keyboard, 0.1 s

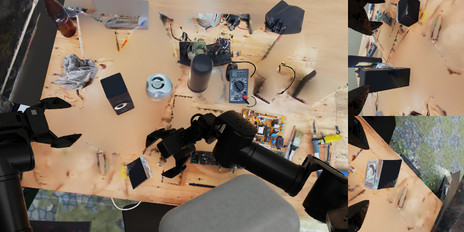R -67 1098 111, -61 74 -30, -50 -7 86, 92. L -289 1010 227, 67 70 25, -40 5 92, 92. Camera 1202, 0 97 23, 100 0 0

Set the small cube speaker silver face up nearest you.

R> a1 f1 s1 k1 x1
